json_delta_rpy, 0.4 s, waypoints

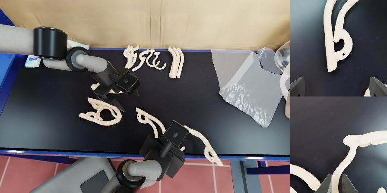R 470 -35 46, 72 28 -63, 35 -94 -2, 9. L 426 125 63, 20 -57 -79, -94 -33 0, 60. Camera 365 -80 550, 21 36 -91, 83 -56 -3

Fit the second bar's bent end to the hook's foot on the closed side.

{"right": {"position": {"x": -0.5, "y": 0.8, "z": -0.5}, "rotation": {"roll": 0.2, "pitch": 0.2, "yaw": 0.3}, "grip": 0.00}, "left": {"position": {"x": 8.5, "y": -28.5, "z": -14.2}, "rotation": {"roll": -0.7, "pitch": -0.3, "yaw": -0.8}, "grip": 0.68}}
